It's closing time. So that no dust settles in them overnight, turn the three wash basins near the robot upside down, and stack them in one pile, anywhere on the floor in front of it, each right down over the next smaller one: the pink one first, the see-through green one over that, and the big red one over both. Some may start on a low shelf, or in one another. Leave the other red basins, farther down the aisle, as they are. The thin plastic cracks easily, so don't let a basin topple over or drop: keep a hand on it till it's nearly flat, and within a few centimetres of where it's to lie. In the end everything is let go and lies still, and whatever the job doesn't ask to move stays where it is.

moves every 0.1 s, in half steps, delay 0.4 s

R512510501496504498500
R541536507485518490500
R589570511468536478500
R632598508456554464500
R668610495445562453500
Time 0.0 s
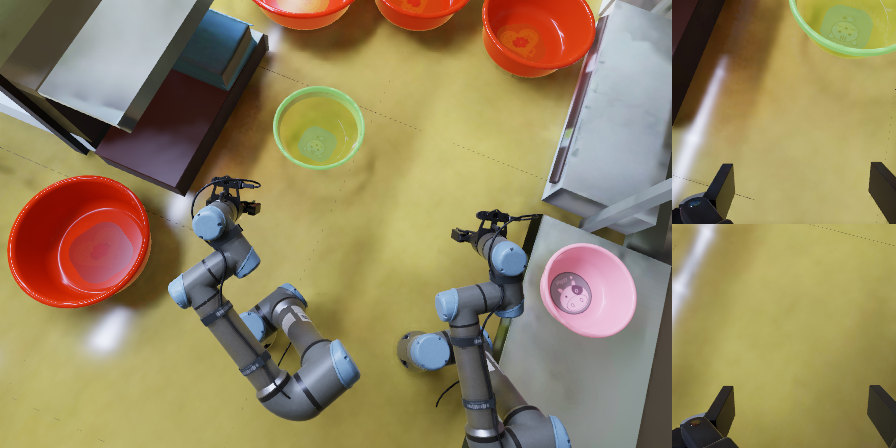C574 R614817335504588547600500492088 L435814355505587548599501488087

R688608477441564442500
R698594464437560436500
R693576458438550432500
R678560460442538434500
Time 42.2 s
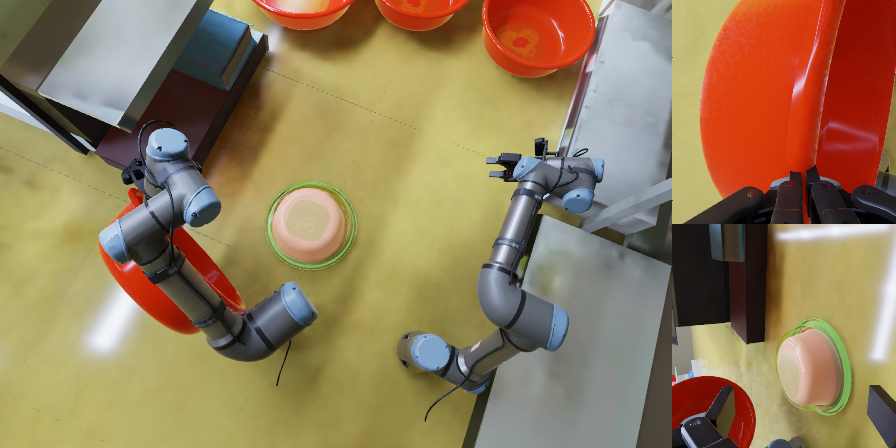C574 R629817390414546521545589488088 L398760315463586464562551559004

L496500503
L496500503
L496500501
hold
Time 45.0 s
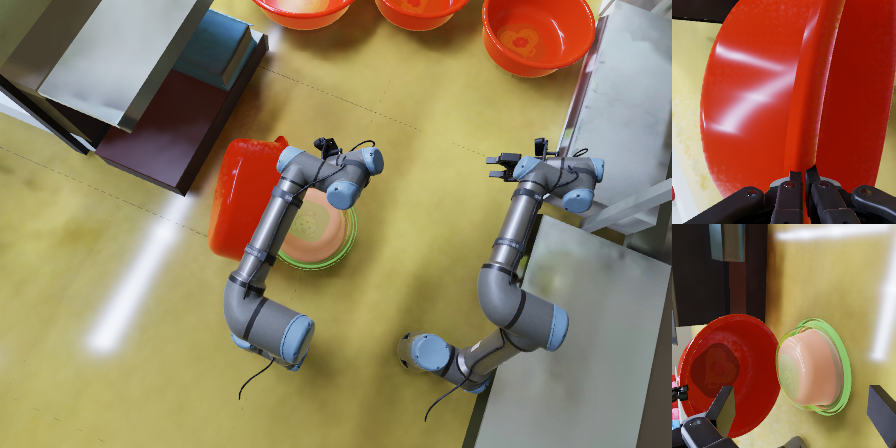C574 R629817390414546521545589488088 L468803368421561504561580497004

L560542507498498516496
L588560509497498524496
L602570505498498530496
L607572499502500531496
L601568497504502531496
L585556495505506525496
L557536495504504519496
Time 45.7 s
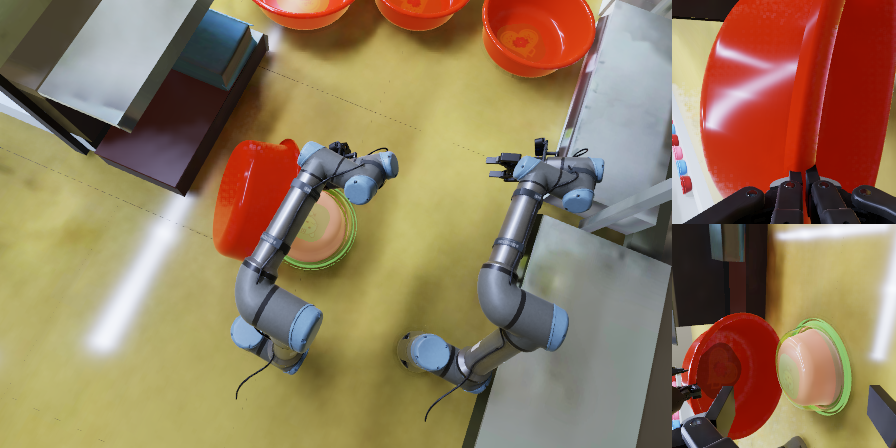C574 R629817390414546521545589488088 L479811369415552502552585496004

L525516495501502508496
L506504499
hold
hold
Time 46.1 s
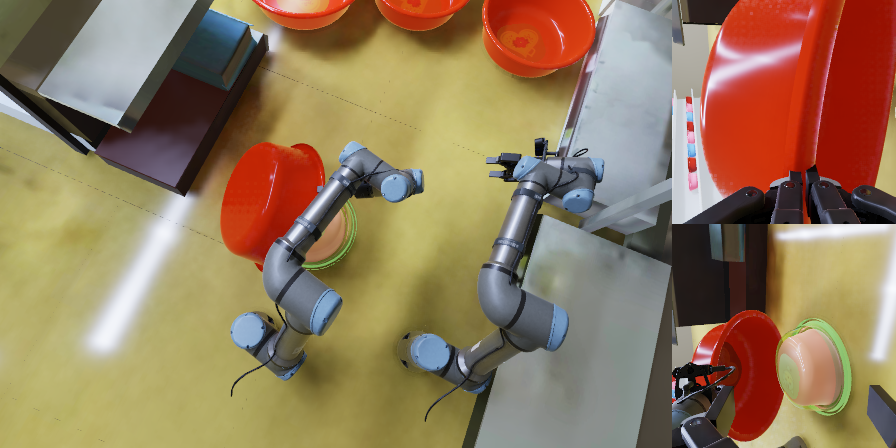C574 R629817390414546521545589488088 L496823368407536504536593498004

hold
L518522502
L564576506
L620644507
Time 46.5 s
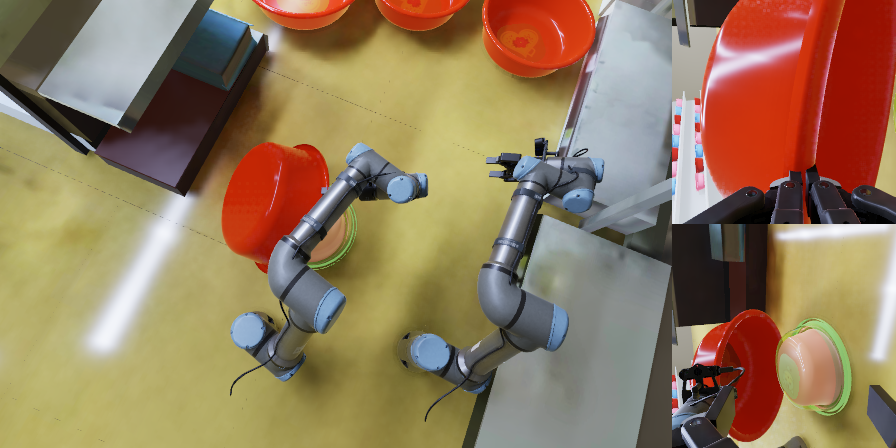C574 R629817390414546521545589488088 L498824368406534504534594498004

L652692497
L643694484
L601644480500500500493
L548570488500500500490
L513520496500500500489
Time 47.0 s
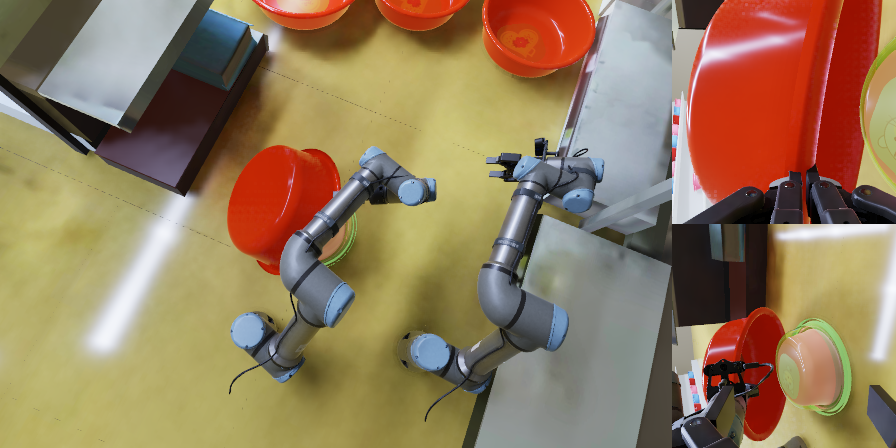C574 R629817390414546521545589488088 L511840369406534504534594498006

L502502498502500500488
L500502498502500500488
hold
L522554503500500498490
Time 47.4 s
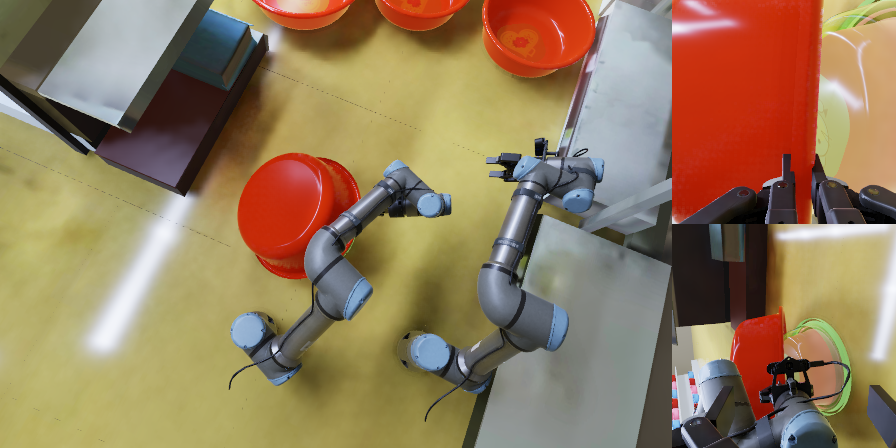C574 R629817390414546521545589488088 L528862366406534504534594497012

L566670504499500494490
L597778498499500492490
L567710494499500494485
L540644489500500496482
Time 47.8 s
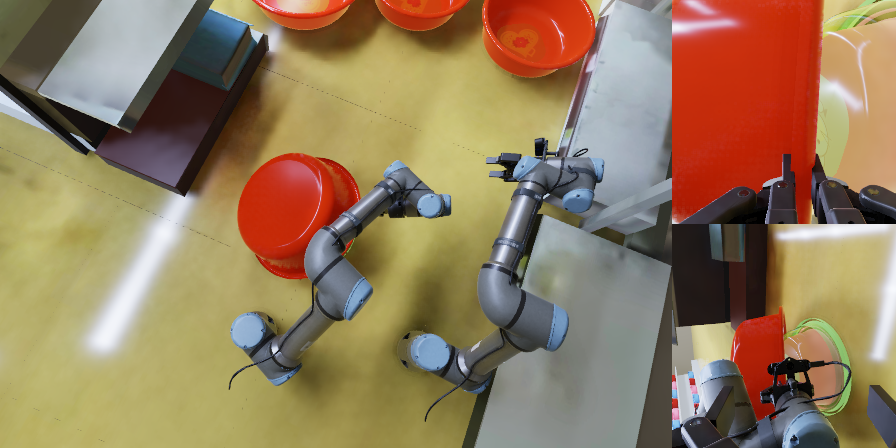C574 R629817390414546521545589488088 L528864366406534505534594498012

L515554494500500498481
L511544495500500500480
L500502500500500500480
hold
